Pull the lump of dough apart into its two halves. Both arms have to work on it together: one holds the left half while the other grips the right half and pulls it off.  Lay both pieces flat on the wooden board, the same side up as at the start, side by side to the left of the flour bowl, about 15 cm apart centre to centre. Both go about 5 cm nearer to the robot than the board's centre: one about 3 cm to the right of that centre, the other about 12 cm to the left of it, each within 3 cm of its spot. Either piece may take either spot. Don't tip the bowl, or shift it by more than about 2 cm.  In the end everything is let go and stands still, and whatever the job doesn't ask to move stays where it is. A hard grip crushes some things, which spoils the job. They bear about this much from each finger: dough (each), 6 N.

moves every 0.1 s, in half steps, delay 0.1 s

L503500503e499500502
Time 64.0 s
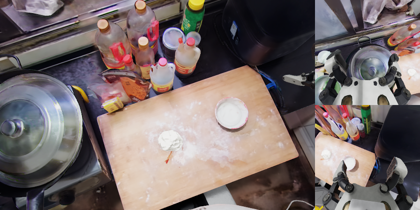C576 R595649323443558558572500570121e639650219 L391616295487561578599501515121e402621180

L515504511501506503500e500500504
L531506524502512505500e500498511
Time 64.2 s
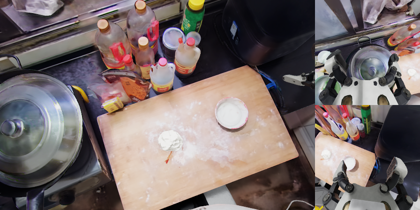C576 R595649323443558558572500570121e639650219 L392616295488561579599502514121e402621180

L552512536502518510500e502496516
L570514545503522512500e501494522
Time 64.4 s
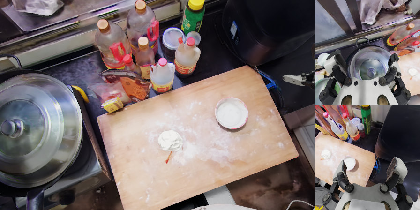C576 R595649323443558558572500570121e639650219 L395616298490560580599504510121e402621181

L585518550503528512500e502492527
L602520551504534515500e503490529
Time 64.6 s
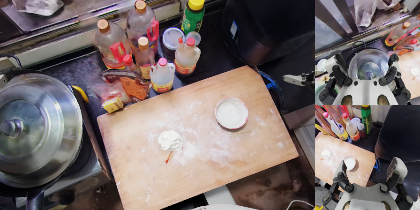C576 R595649323443558558572500570121e639650219 L403618303494558581600509501121e402620183

L618526551504538515500e503488534
L634532547504542515500e504484537
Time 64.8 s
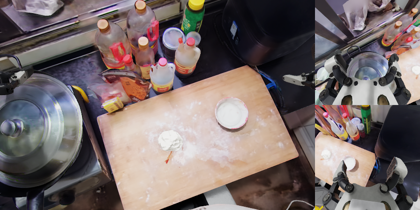C576 R595649323443558558572500570121e639650219 L413620309501556583598514489121e402619186

L645538537504544515500e504482537
L655546523502548516500e505478539
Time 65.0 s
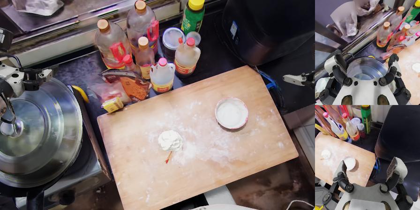C576 R595649323443558558572500570121e639650219 L427623313511555583595519474121e403617190

L659554510500552515500e505476539
L661562495501552513500e506472537
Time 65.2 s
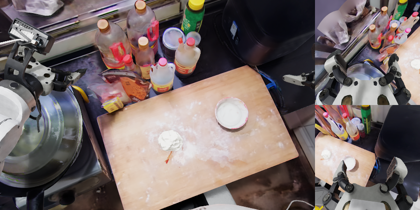C576 R595649323443558558572500570121e639650219 L444628316523555580587525458121e403615194

L654570475498552510500e506470535
L650578456493554510500e506466535
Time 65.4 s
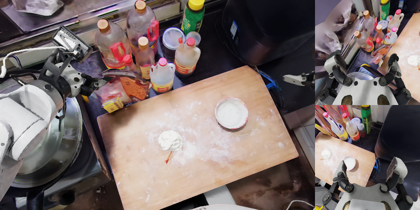C576 R595649323443558558572500570121e639650219 L460634315535556575577528443121e404612198

L634582442492552509500e509464534
L616586428490548509500e508464532
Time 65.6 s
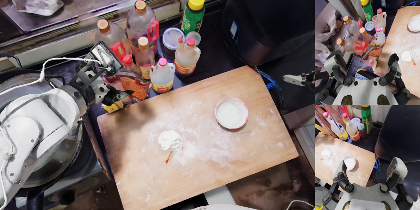C576 R595649323443558558572500570121e639650219 L476642310547558566564529428121e404609201

L597590416486546507500e510462528
L577586407482542505500e510462526
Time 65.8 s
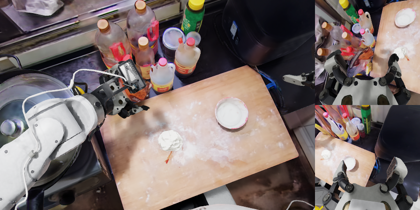C576 R595649323443558558572500570121e639650219 L487650303557562554550527418121e405606204

L556582405481538505500e510462522
L539576404481534505500e511462520
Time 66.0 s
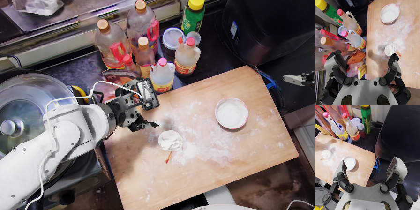C576 R595649323443558558572500570121e639650219 L495659293563566541536522410121e406602206

L524568408481528505500e510464517
L511558413481524505500e510466513
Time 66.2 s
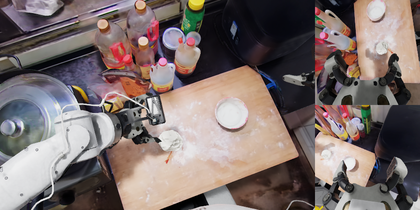C576 R595649323443558558572500570121e639650219 L499666284566569529525516405121e407598208

L504550421481520503500e509470510
L496540433484516502500e508474508
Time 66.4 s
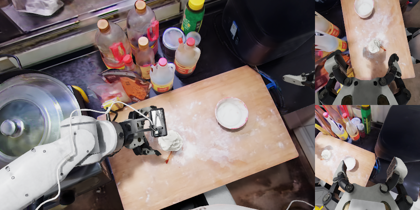C576 R595649323443558558572500570121e639650219 L500672275568571519517510402121e408595209

L493532447486512503500e506480507
L493522460490508502500e505484504
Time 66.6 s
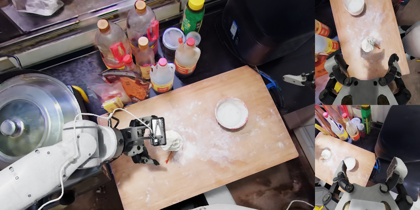C576 R595649323443558558572500570121e639650219 L500675269568572511512504401121e409593210

L497512477495504502500e503490503
L498504488e502496501
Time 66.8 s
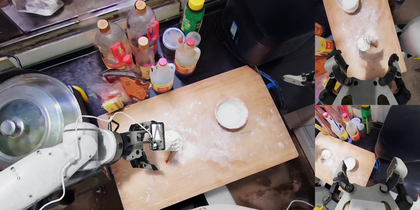C576 R595649323443558558572500570121e639650219 L500677266568573508510502401121e409591210

L502502496
hold
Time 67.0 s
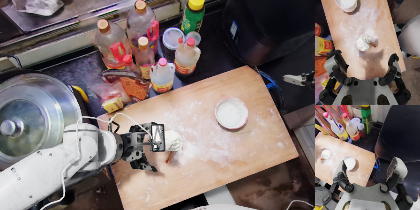C576 R595649323443558558572500570121e639650219 L500677265568573507510501400121e409591210

hold
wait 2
R475506483500492500472 L501506503498498499471
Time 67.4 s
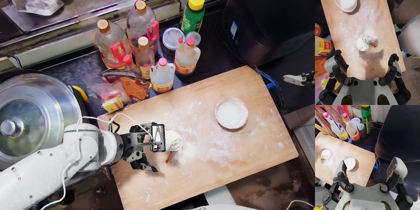C576 R595649323443558558572500570121e639650219 L500678265568573507509501400121e409591211

R449514467501482503472 L504510506498498499471
R419528445501472503482e506490470 L507518509500498500482
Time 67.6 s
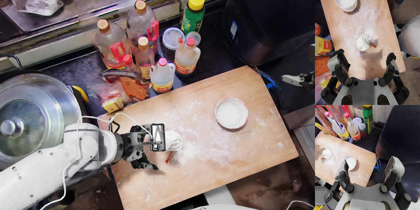C576 R592649321441557557569500572103e639650218 L500678265568573507510501401102e410591211

R402536434501468503500e507488468 L508522512500496500500
R392550423499462502500 L509524510
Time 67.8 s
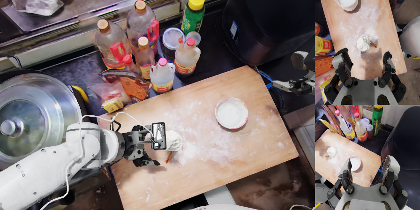C576 R583652316434556551561500579093e639650216 L500680266568573508511501401092e410592212

R390554422499460502500 L507526509500496500500
R391558425498462504500 L507528509500494500500
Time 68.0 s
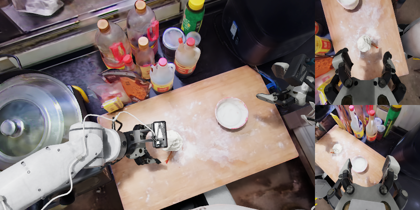C576 R572657308428555541550500587093e639650214 L501683267567573509512501401092e411594214

R391560425500462504500 L508528508
R392564427500460504500 L508528508501496498500
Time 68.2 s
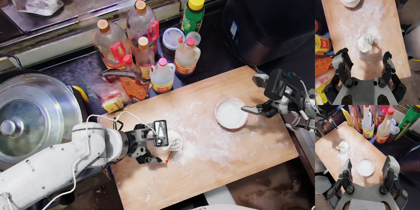C576 R562663301422555531537500593093e638652213 L502685268567574510514501401092e412595215

R396564429500462504500 L506528507
R404566435500464504500 L505528504500496500500
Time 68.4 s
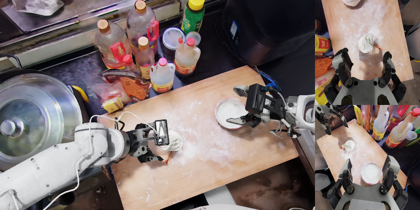C576 R551670294418554520524500597093e636654214 L502688269567573511516501401092e412597216

R408566436500464504500e488516532 L506526507
R415562444500468504500e493510541 L505524504498496499500
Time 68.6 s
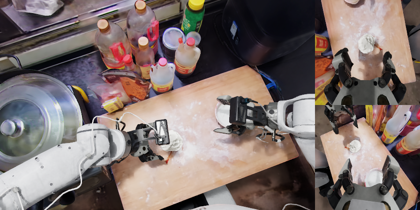C576 R541677288415552510511499599093e633657216 L503691270567573512517501401092e413599217

R425562446499468502500 L505522504
R435556454499472502500 L503520503500496500500
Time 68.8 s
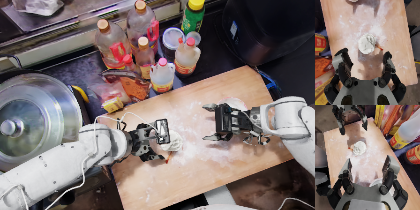C576 R533683282414552500500499600093e632658219 L503693271567573513518500402092e414600218

R440548463500476504500 L503518503
R450540470500482504500e490506537 L504516502
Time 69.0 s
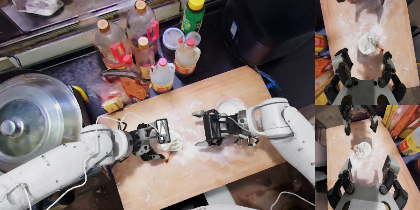C576 R527689278414551492490499599093e629661222 L503695271566573514520501402092e414601219

R458534475499486502500e503494543 L503512503
R477528482501488498500 L501508503501498498500
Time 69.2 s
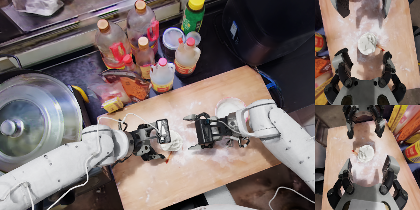C576 R522693275414549487484498599093e628662225 L504697271566573514520501402092e414602219

R485516489500492500500 L502506501
R493506497e507492518
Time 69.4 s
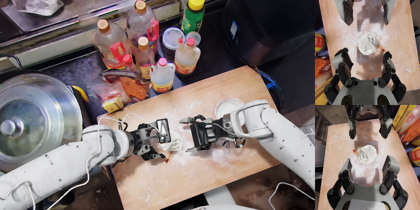C576 R520695273415550484480498598093e628662228 L504697271567573514520501402092e415603219

R496500498e511488516
hold
